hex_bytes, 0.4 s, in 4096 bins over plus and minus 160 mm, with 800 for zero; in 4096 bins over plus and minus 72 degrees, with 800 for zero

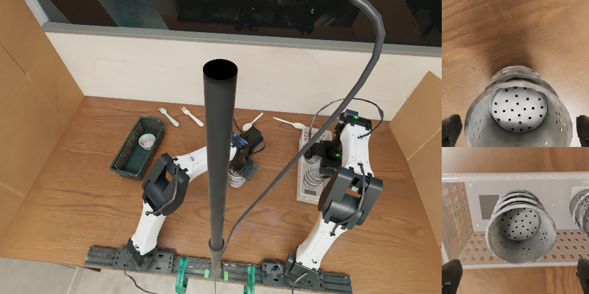R 395 772 440, 1 100 2, 22 -2 97, 92. L 81 823 450, 12 97 19, 86 0 -51, 91. Camera 930, 1 83 56, 100 -2 0

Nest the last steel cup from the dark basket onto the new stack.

8008008008008008000008F27EF6357EF8427FB00C
